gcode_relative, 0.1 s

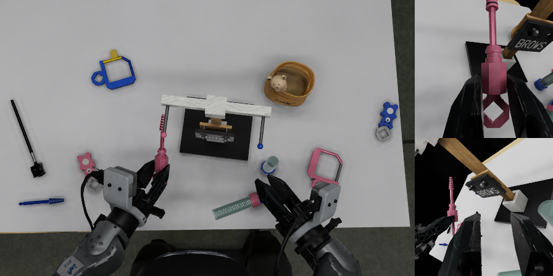R 199 -97 139, 79 59 -19, 31 -65 -69, 26. L 230 81 109, 80 -47 -36, -34 -86 37, 22. Camera 109 0 1028, 18 0 -98, -1 -100 0

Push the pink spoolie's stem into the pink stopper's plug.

T1 G91 G1 X0.0 Y0.0 Z0.0 A0.0 B0.0 C0.0 S26.5
T2 G91 G1 X12.6 Y16.1 Z-8.3 A2.5 B4.4 C4.0 S0.0
